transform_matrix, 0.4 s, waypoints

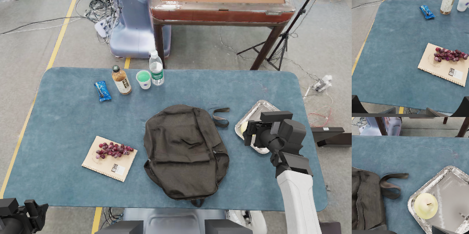R 424 -321 165, 74 8 -67, 6 -100 -5, 74. L 174 417 237, 72 9 -69, 6 -100 -7, 50. Camera 206 -7 878, 38 -1 -92, -2 -100 0
right matrix: 0.671 0.065 0.738 0.424 0.007 -0.997 0.081 -0.321 0.741 -0.049 -0.670 0.165; gripper: 0.074
left matrix: 0.693 0.063 0.718 0.174 -0.005 -0.996 0.093 0.417 0.721 -0.068 -0.690 0.237; gripper: 0.050

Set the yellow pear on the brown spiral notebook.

right matrix: 0.662 -0.017 0.749 0.439 -0.021 -1.000 -0.005 -0.359 0.749 -0.012 -0.662 0.164
left matrix: 0.694 0.064 0.717 0.174 -0.004 -0.996 0.092 0.417 0.720 -0.067 -0.691 0.237
